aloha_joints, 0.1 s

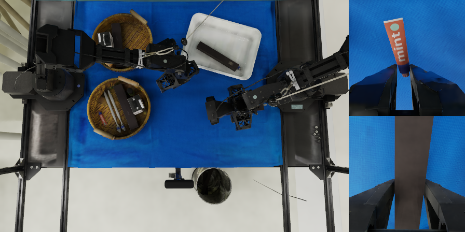R joints 23 -7 38 2 59 12, -108 -212 84, 0 -1 -100, 99 17 0, 27. L joints 0 28 -6 0 70 -119, -1 -2 66, 0 2 -100, 49 -87 -2, 12. Camera -235 11 958, 12 -1 -99, 0 -100 1
[0.007, 0.487, -0.105, -0.004, 1.214, -2.083, 0.17, 0.400, -0.118, 0.669, 0.029, 1.028, 0.206, 0.38]

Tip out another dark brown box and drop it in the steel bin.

[0.007, 0.476, -0.112, -0.003, 1.215, -2.083, 0.00, 0.395, -0.120, 0.668, 0.028, 1.027, 0.201, 0.01]
